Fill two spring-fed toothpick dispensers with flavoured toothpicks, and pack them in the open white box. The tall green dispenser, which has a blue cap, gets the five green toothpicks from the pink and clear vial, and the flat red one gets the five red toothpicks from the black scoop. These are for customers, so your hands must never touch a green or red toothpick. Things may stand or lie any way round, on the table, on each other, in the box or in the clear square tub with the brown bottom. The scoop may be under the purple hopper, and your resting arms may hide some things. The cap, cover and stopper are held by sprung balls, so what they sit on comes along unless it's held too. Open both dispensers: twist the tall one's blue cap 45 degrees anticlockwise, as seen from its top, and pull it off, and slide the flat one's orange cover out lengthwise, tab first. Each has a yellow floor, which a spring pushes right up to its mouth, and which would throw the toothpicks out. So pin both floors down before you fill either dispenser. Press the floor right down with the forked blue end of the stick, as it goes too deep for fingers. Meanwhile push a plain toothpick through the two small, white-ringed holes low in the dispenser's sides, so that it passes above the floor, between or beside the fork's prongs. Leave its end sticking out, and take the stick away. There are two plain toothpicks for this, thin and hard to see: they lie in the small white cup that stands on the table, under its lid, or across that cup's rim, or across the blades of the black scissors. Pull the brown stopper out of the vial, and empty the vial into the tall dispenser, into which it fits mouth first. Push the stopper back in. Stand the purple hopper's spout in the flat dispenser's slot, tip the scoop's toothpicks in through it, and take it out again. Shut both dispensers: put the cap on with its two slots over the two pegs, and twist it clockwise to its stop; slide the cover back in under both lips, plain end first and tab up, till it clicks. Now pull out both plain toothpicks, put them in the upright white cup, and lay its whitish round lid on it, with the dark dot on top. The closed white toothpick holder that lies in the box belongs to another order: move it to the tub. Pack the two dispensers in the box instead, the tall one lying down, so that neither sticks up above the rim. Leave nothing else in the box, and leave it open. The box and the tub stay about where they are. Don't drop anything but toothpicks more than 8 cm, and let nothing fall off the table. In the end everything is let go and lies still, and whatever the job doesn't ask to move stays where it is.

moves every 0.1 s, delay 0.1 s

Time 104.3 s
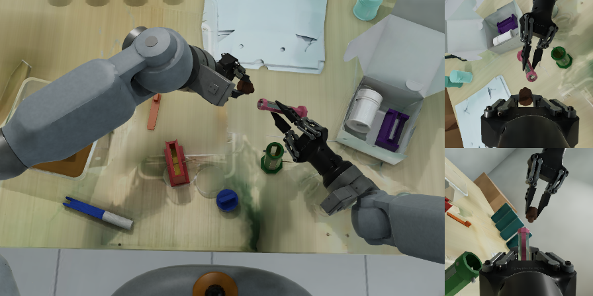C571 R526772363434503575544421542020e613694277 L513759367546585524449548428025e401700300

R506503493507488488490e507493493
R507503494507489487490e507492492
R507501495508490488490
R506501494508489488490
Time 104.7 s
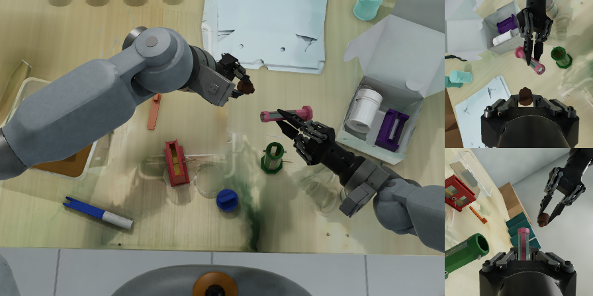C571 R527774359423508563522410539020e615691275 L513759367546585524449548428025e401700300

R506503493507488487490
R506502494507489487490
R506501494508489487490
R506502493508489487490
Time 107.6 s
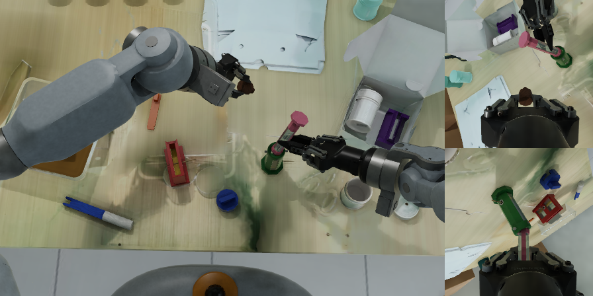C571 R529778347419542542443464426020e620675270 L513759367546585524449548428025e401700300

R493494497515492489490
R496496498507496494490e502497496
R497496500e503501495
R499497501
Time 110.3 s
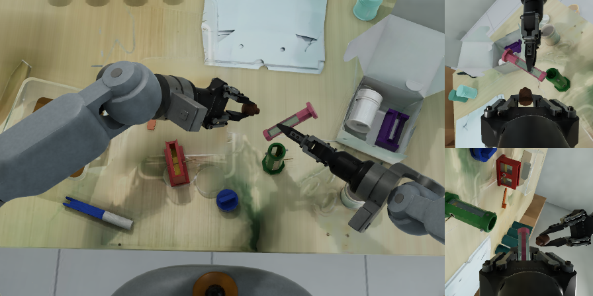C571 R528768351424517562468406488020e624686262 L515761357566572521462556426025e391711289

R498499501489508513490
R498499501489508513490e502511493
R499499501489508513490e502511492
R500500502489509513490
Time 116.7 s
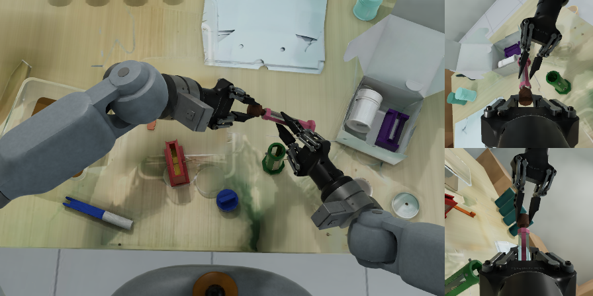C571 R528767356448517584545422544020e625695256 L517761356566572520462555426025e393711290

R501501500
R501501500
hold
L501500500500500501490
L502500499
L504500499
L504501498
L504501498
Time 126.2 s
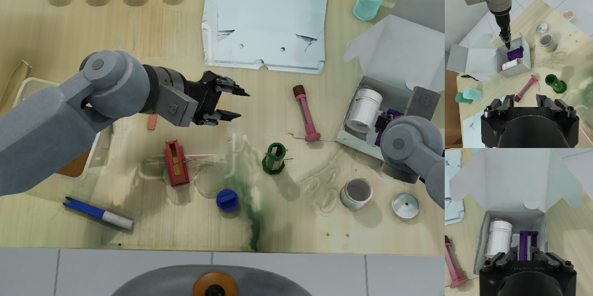C571 R592787360518587547593500463021e626690256 L511747353565574520460555426040e387706288

R508509501500502499500
R508508500500503499500e499507500
R507508499
R507507501
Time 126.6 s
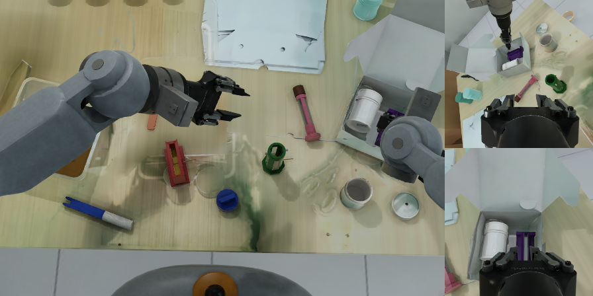C571 R594789361520586547592500461021e626691256 L511747353565574520460555426040e387706288

R507507501499502500500
R505505500
R504503499
R503502499
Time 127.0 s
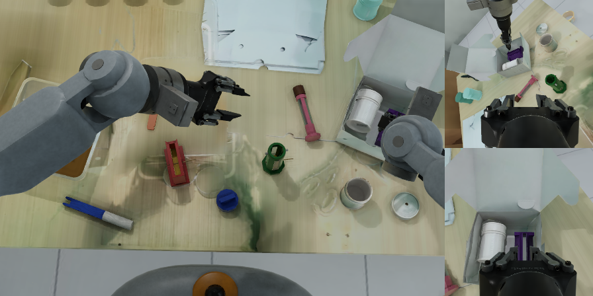C571 R594790361520587546592500460021e625692257 L511747353565574520460555426040e387706288

R503502499
R503502499
R504502499
R503502499
R502501499
R502501499
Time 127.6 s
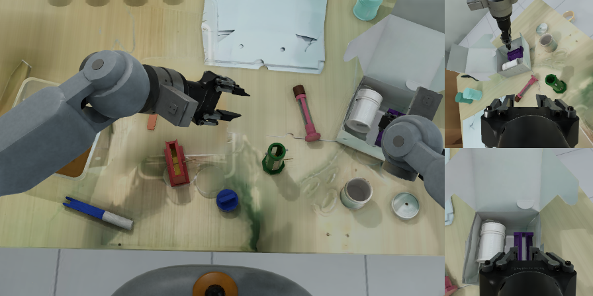C571 R595791361520587546592500460021e625692257 L511747353565574520460555426040e387706288

R502501499
R502501499
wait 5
R502508505
R504515509500499500500
R503515508
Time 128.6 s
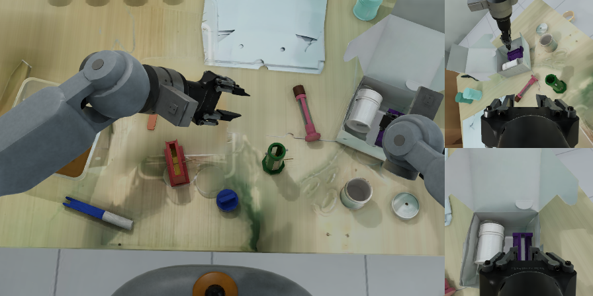C571 R596794364520587546592500460021e625693258 L511747353565574520460555426040e387706288

R503514505
R502512505
R502511504
R501507502
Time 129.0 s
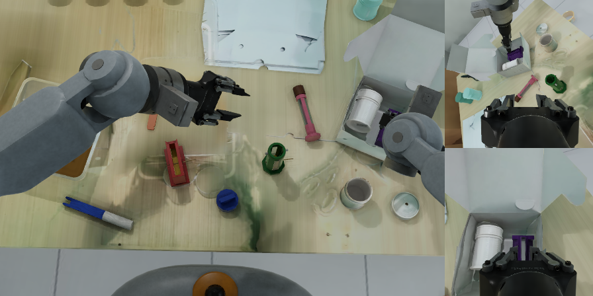C571 R597798365520587546592500460021e623695260 L511747353565574520460555426040e387706288

R500506502
R500506503
R500507503
R500507503
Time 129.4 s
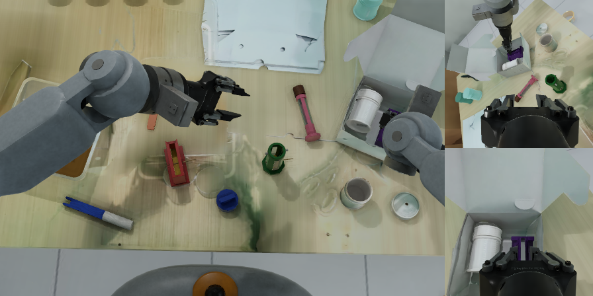C571 R598800366520587546592500460021e623696261 L511747353565574520460555426040e387706288

R500507503
R500506502
R499504501500499500478
R499502500500499500478
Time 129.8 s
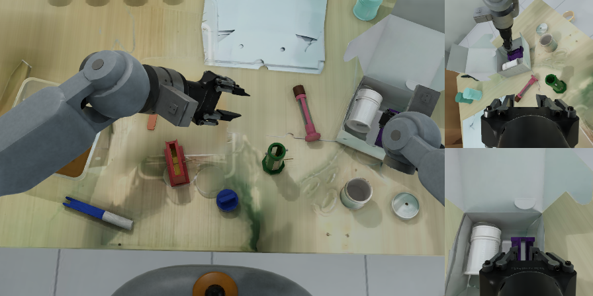C571 R598801367520587546592500460013e622696262 L511747353565574520460555426040e387706288

R499501500500500500487
R499501500500500500490
R499501500500500500490
R499501500500500500490
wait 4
R496488492 L498501498497501496510
R493475485 L496503496494501492510
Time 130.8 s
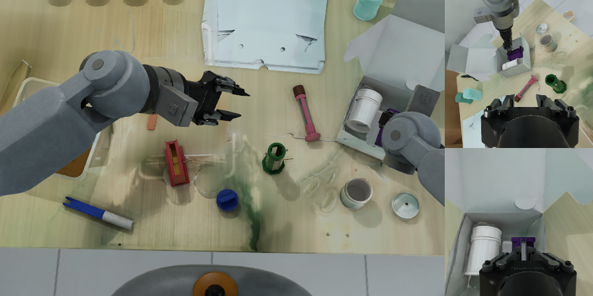C571 R598800365521587545592499460010e623695260 L511746351568571517461554425045e387708287

R491464485 L492506499492501492507
R492472493 L495505500495501495500
R490472493 L495503500495500495513
R488469489 L495503497493501492513
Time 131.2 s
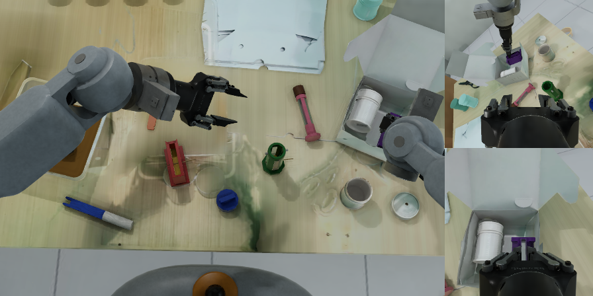C571 R595790359521587545591499459010e626692256 L510747350575566509465551422056e385710284

R485462489 L492506498492502491509
R489474494e505498488 L494506500494501495500
R482478498502498502490e502503494 L495505500494500495511
R474480497502499503490 L496502497493501492511
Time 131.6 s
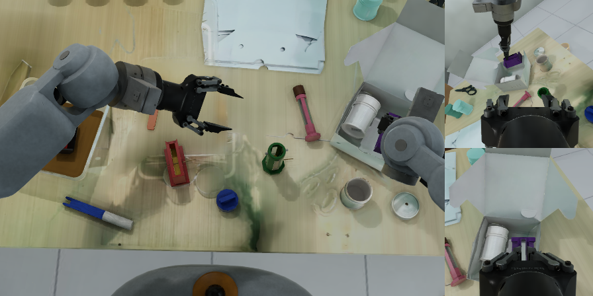C571 R589780356519587546592501460010e627690254 L508748348581558501468547418066e384713282

R466477498502499503490 L493506497492502492508
R477483501 L494505500495501495500
R475484504502498503490 L495504500495500495512
R471484504503499504490 L496503497493501493512
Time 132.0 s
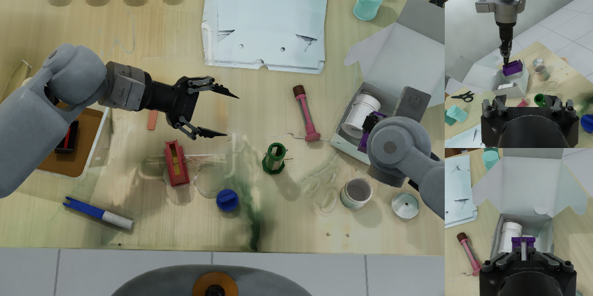C571 R581776355516587546592504460010e626691255 L506749347586551496470544415074e384716280

R462481506504498504490 L494506497492502492508e505515495
R474486504502498503490 L496505499495501494500e505513497
R474487504503498505490 L497504499494501494510
R470485505505499507490 L496503497493502492510
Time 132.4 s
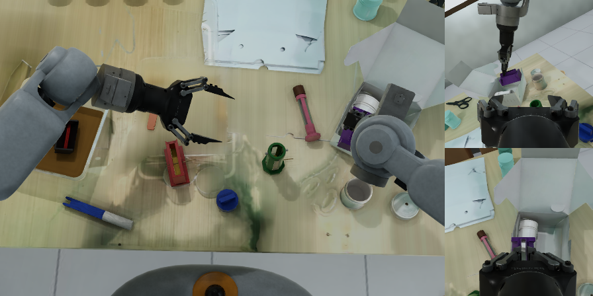C571 R570771357511586549592510462010e625692258 L504750346590542489471539412084e385720279

R461483504505498508490e497509503 L495506498492501492508
R473488502503498505490e498508502 L496506499494500495500
R474490501504498507490 L496504499494501494511
R469488501506497511490 L496503497493502492510
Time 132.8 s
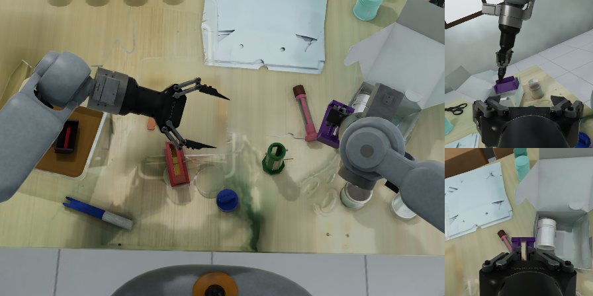C571 R557767358502584554591521465010e624694258 L503751344593532483473533410094e387723278

R466487499506497512490 L494507497492502492508
R467488496507497512490 L494507496490502490500
R464488495508497514490 L493507497489502488500e510508504
R476493494505498510490 L494508498492501492500e506502504
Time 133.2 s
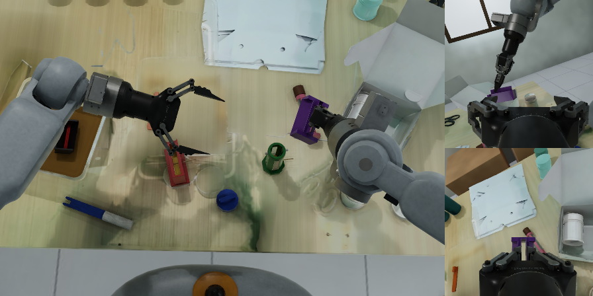C571 R543762357484576562586542472010e626695255 L500752342596514477474526407101e390726279

R478494492505497511490e504508484 L497509500497501499500
R472492491508496515490e506509478
R471495487508497517490
R474497486508497517490
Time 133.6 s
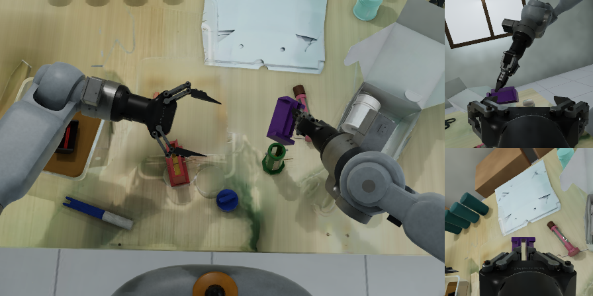C571 R532759355467565568577560480010e627697248 L499754342596512476473523407101e391726280

R477496487508496517490 Le496491504
R480498485508496516490 Le495489505
R483499486508497516490 L498502500
R483500486507496516490 L499501500
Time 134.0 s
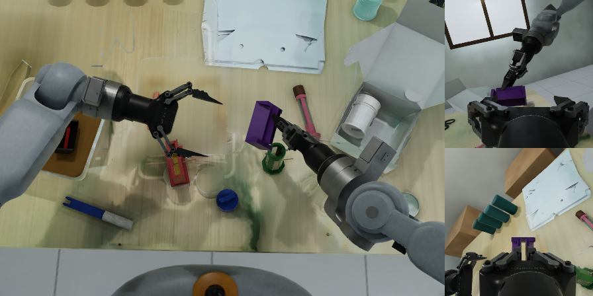C571 R521756350447542574558582496010e629699241 L500754342596512475473523407101e390724281

R487501489507496516490 L499500501
R491501492507498515490
R496503494504499509490 Le497493502
R495502494503498508490 Le496492503
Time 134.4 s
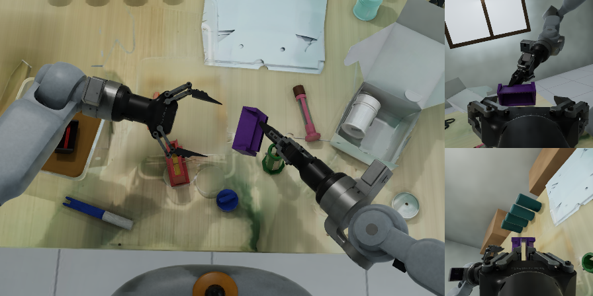C571 R517755346438524574542591505010e629701238 L500754342596512475473524407101e390723281

R494497495505498509490 L499502500
R495500495504498509490e497513496
R496501496503499507490e497512496
R498499498503499507490
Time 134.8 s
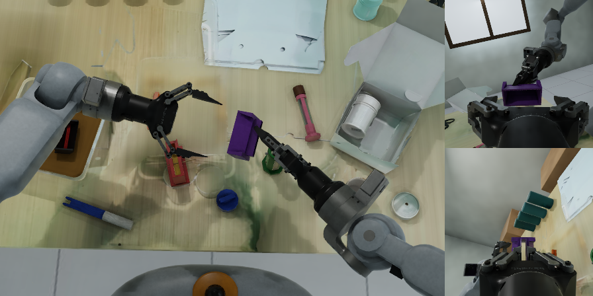C571 R515754345434512574530595511010e628705238 L500754342596512475473523407101e389721282

R497497497505498508490
R497498497505498509490 Le497493502
R497500497504498508490 Le497493503
R499501498501499504490
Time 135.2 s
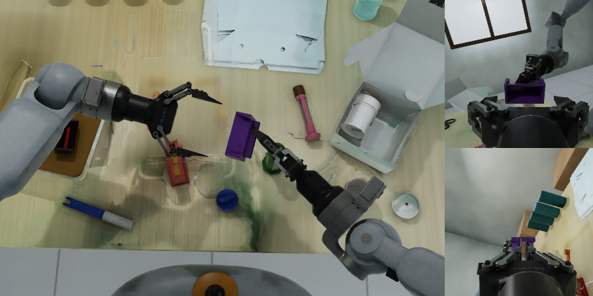C571 R514753343431500573519597518010e627708238 L500754342596512475473523407101e389720282

hold
hold
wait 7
L510501497
L517501495500499501500
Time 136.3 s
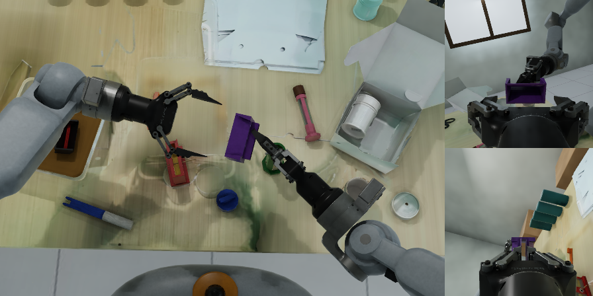C571 R514754343431500573519597517010e627709238 L501754342596512476474524406101e389720282

L517502493
L514502492
L513504495
L513503494
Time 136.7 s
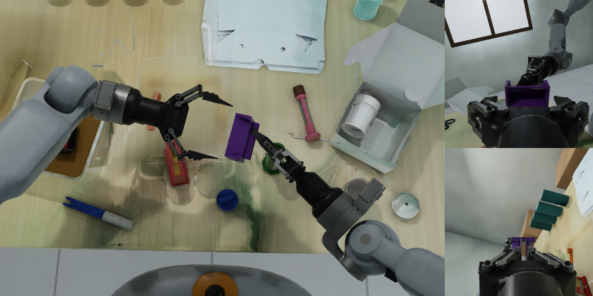C571 R514753343431500573519597517010e627709238 L507754340596513477474524406101e390720283

L508503496
L506503497
L506503497
L507503497
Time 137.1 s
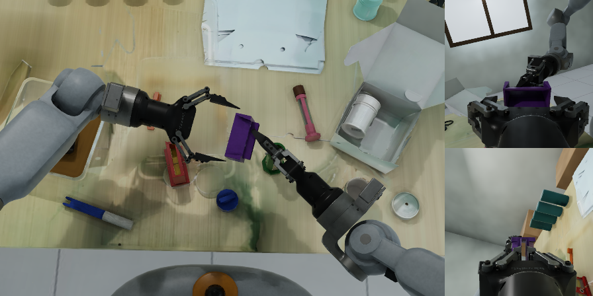C571 R514753343431500573519597517010e627709238 L509755340596513477474524406101e391721283

L507503497
L507503497
L507502497
L505502497
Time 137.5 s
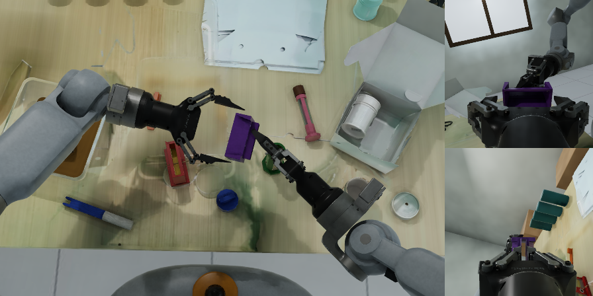C571 R514753343431500573519597517010e627709238 L511755339596513477474523406101e391721283

L503502497499500500460
L501502498499500500460
L501502499500500500460
L501501500500500500460
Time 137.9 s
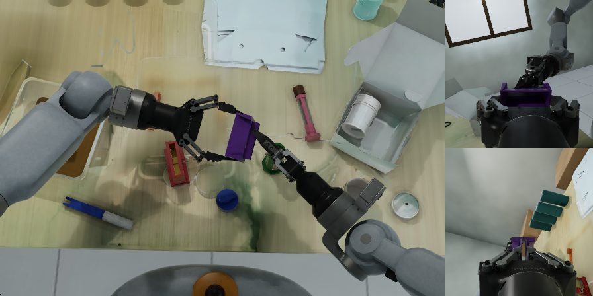C571 R514753344431501573519597517010e627709238 L512755339596513476474523406084e391721283

L500501500500500500460
L500501500500500500460
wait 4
R499500500500500500520
R499500500500500500520
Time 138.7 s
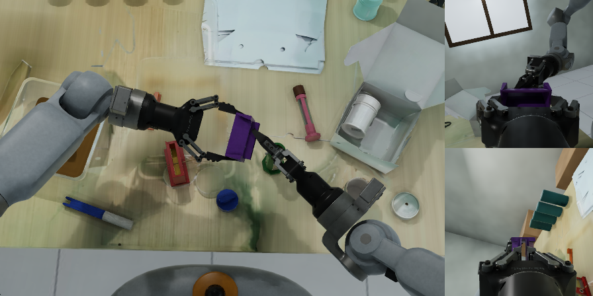C571 R514753343431500573519597517018e627709238 L512755339596513476474523406084e391722283

R500500500500500500517
R501501501500500500505
R501501501
R502502501
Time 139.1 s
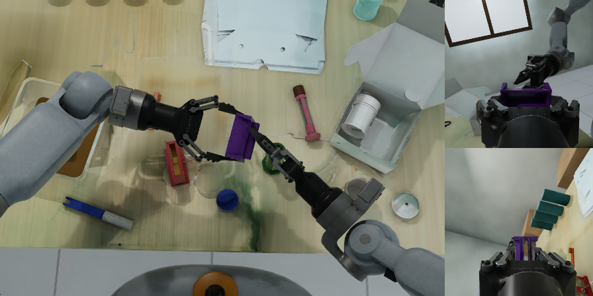C571 R513753343431500572518597518029e627709238 L512756339596513476474523406084e391722283

R502502501
R509502494
R516503487
R520505482 L498505500506501506490
R519505481 L494510501511503511490
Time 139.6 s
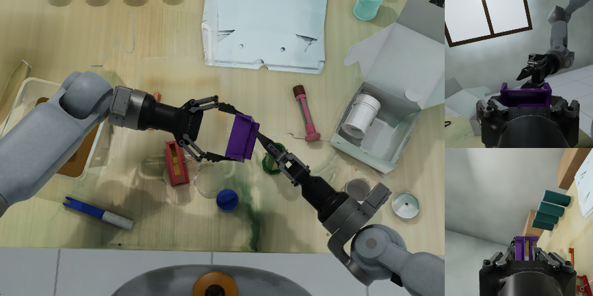C571 R519752338431499572518596519029e628705235 L511758339595519476471526408084e391720284

R513507487504497494500 L492508502514504512490
R507511494509493489500 L492509503514504512490
R508512501511492488500 L493510503515505511490
R510511503512492488500 L494510505515505511490
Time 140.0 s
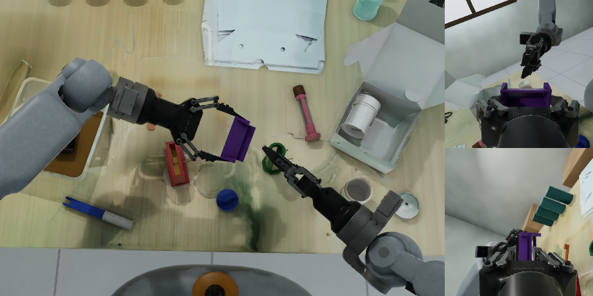C571 R520754335424500565526591531029e629702233 L509762340590538476462538416084e389715286

R508511503512492488500 L495510506515506510490
R508511503512492488500 L495509507516506509490
R508510503512492488500 L496510508516506509490e501497503
R508510503512492487500 L497510507516506509490e501499502
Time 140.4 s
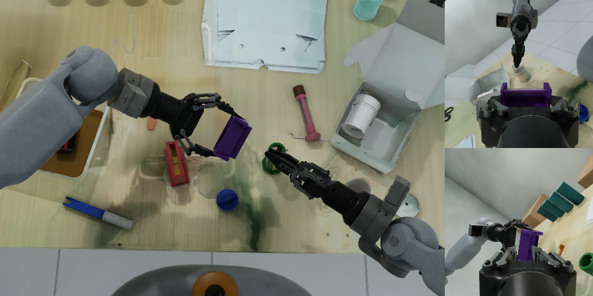C571 R522758334415503553536576554029e629703235 L506767344580557481448550431084e389711288

R508509503512492488500e499504501 L498508508516506507490
R508508504512492488500e498505502 L498508507516507507490
R508509504512492488500 L497507507516507507490
R508509503512492488500 L498507507516508507490
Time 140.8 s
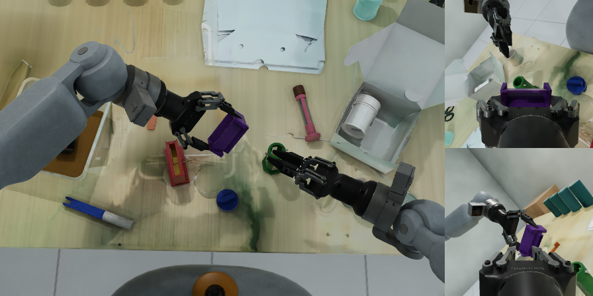C571 R523762333410510541539559571029e629704237 L504771348571569489436558449084e390710289

R508507505513492489500 L497506507516509507490
R508507505513492489500 L497505507516509507490
R507507505513492488500 L498504506515509506490
R507506504513492488500 L498503505515510506490e501502500
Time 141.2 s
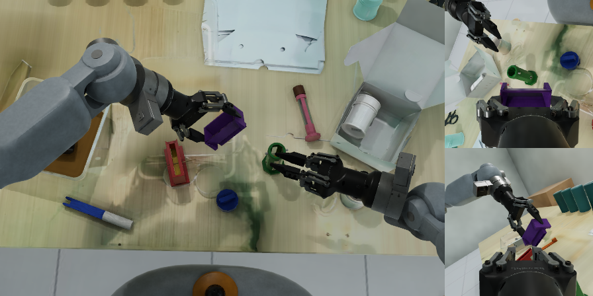C571 R525766332407519531536538585029e628704239 L503774351563578498425560472084e390709290

R507505504513492489500 L497502505515511506490e500502500
R507506504513492489500 L498500505515511505490
R506506504513492489500 L497500505514511504490
R506506504513492489500 L497498504514511504490
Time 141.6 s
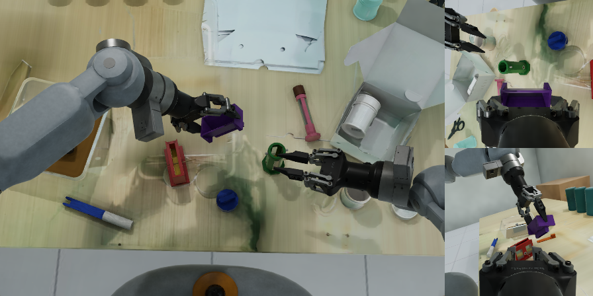C571 R526768332407528524530519594029e628703241 L502774353558581505419558495084e390708290

R506506503513491489500 L494498505514512505490
R506506503513491488500 L495498503513513505490e496488502
R504502504507496493500e499503500 L494499503513513505490e495484502
R501498504e499504498 L491500502513513506490
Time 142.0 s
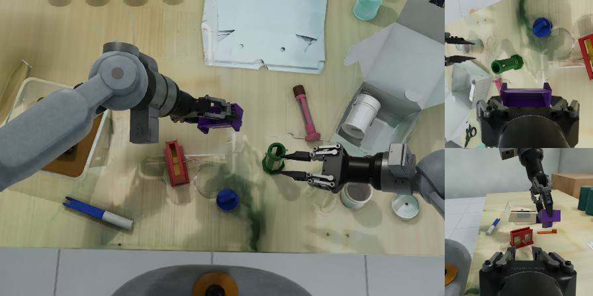C571 R528771332409538519520500598029e628703243 L500773356553584512417550524084e389704290

L490500500512514506490
L491500499511514506490
L489501498510514506490
L487502496510515507490e495459505
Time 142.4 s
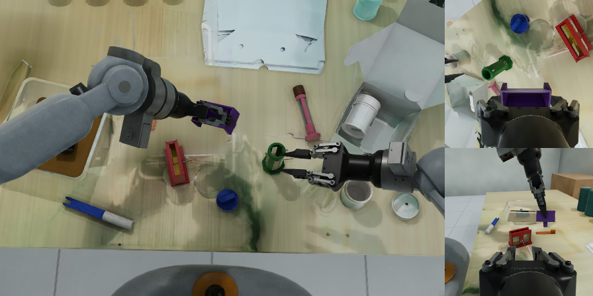C571 R528771332409538519520500598029e627703243 L497773356550585515421538548084e387694291

L484503495510515508490e496460503
L484502495509516508490
L484502494508516507490
L483503493508515507490
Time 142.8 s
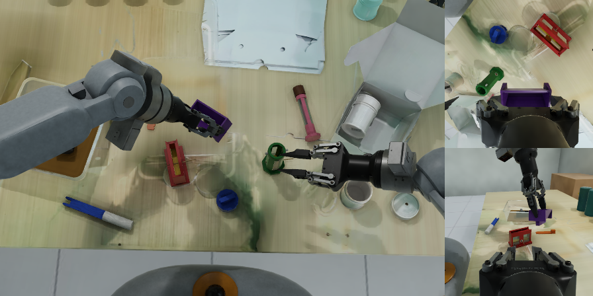C571 R528771332409538519521500598029e627703242 L493773354546587516430525567084e386683292

L483504491507515508490
L484504490506516508490e501473500
L483505491507516508490
L482506491507516509490
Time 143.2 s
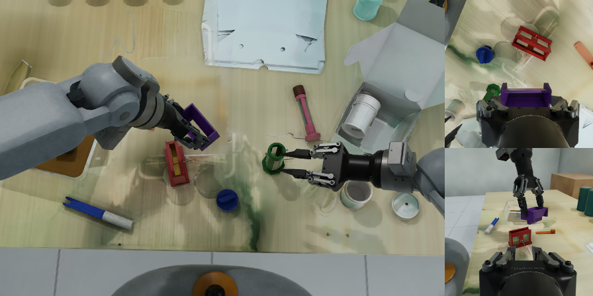C571 R528771332409538519521500598029e627703242 L487774351540590516446510584084e386675292

L483509488505516509490e506474502
L483510488504516509490e510469504
L481513488503515511490
L482513489502512510490
